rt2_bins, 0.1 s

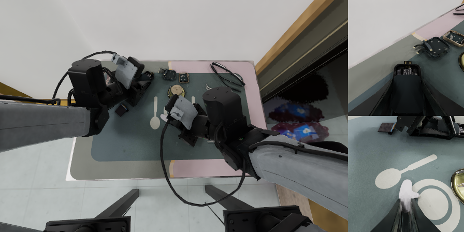R 293 4 15, 35 68 -64, 88 -47 -1, 13. L 437 95 13, 65 -59 -48, -67 -74 1, 37. Camera 171 20 453, 30 -5 -95, -5 -100 4

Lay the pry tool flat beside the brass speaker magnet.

0 128 128 128 128 128 128 236 128 128 128 128 128 128 172
